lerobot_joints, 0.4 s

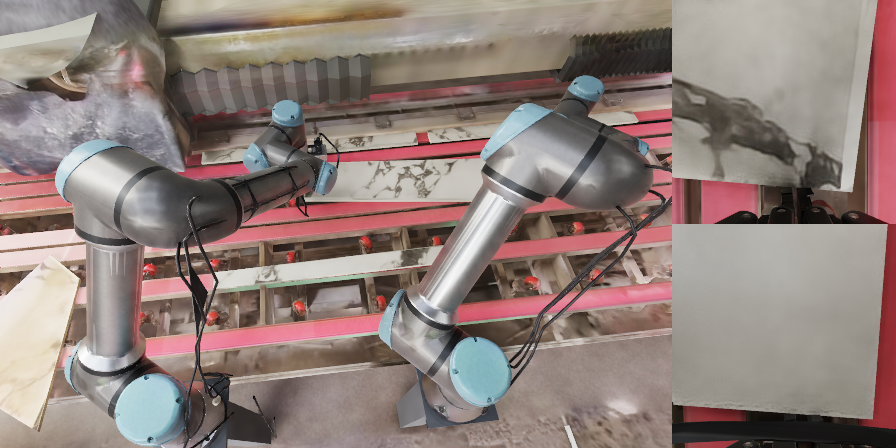R joints 45 -48 81 -122 -90 46, 594 -717 17, -1 0 -100, 100 -3 -1, 10. L joints 54 -54 91 -127 -90 -126, 610 20 15, -1 1 -100, -100 1 1, 6. Camera -105 -40 1002, 50 -3 -86, -11 -99 -2
{"right_j1.pos": 44.8, "right_j2.pos": -48.2, "right_j3.pos": 80.7, "right_j4.pos": -122.1, "right_j5.pos": -90.5, "right_j6.pos": 46.4, "right_grip.pos": 11, "left_j1.pos": 53.5, "left_j2.pos": -54.0, "left_j3.pos": 91.2, "left_j4.pos": -126.8, "left_j5.pos": -89.7, "left_j6.pos": -125.8, "left_grip.pos": 7}

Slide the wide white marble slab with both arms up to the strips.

{"right_j1.pos": 45.6, "right_j2.pos": -47.4, "right_j3.pos": 79.0, "right_j4.pos": -121.6, "right_j5.pos": -90.2, "right_j6.pos": 46.3, "right_grip.pos": 11, "left_j1.pos": 53.4, "left_j2.pos": -53.7, "left_j3.pos": 90.5, "left_j4.pos": -126.9, "left_j5.pos": -89.8, "left_j6.pos": -126.3, "left_grip.pos": 8}
